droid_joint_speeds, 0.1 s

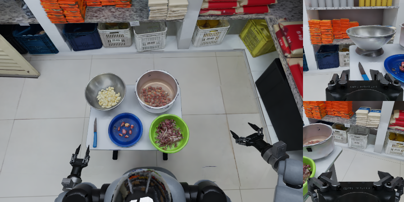R joints -142 48 112 121 55 -31 -49, 301 -471 410, 77 30 -57, 36 -93 0, 102. L joints 145 -74 -56 -124 -30 -18 14, 249 356 222, 95 -8 -30, -9 -100 0, 47. Camera 57 -15 1344, 38 -2 -92, -2 -100 1

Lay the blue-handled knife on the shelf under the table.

[0.00, 0.00, 0.00, 0.00, 0.00, 0.00, 0.00, 0.00, -0.05, 0.10, 0.33, 0.07, 0.22, -0.14, -0.41, 0.55]
